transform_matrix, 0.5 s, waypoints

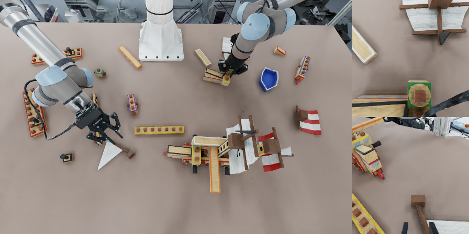R 601 -192 67, 48 51 -71, 66 -75 -9, 34. L 280 331 67, -16 5 -99, 28 96 1, 31. Camera 803 7 704, -42 7 -91, 6 100 5
right matrix: 0.580 0.660 0.478 0.601 0.426 -0.745 0.513 -0.192 0.695 -0.094 -0.713 0.067; gripper: 0.034
left matrix: -0.947 0.278 -0.162 0.280 0.272 0.961 0.054 0.331 0.171 0.007 -0.985 0.067; gripper: 0.031

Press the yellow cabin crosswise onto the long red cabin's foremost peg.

right matrix: 0.577 0.661 0.480 0.644 0.432 -0.746 0.508 -0.152 0.693 -0.086 -0.716 0.028; gripper: 0.046
left matrix: -0.947 0.278 -0.163 0.280 0.272 0.961 0.053 0.332 0.172 0.006 -0.985 0.069; gripper: 0.000
